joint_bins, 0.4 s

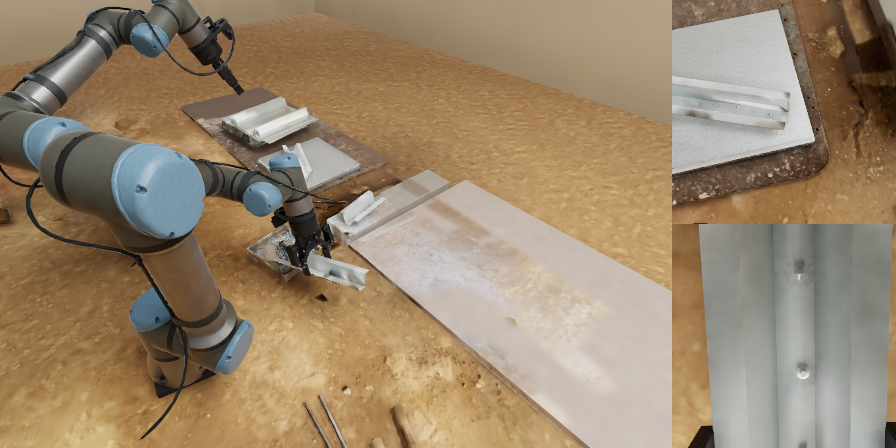R joints -49 -84 -131 -64 70 -68, 402 -198 111, 12 -33 -94, 94 35 -1, 78. L joints -46 -54 -109 -86 72 40, 374 306 444, 49 1 -87, 0 -100 -1, 87. Camera 93 -893 909, 35 68 -65, 89 -46 1

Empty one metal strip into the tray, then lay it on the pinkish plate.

143 130 132 108 114 147 112 128 128 128 128 128 128 254
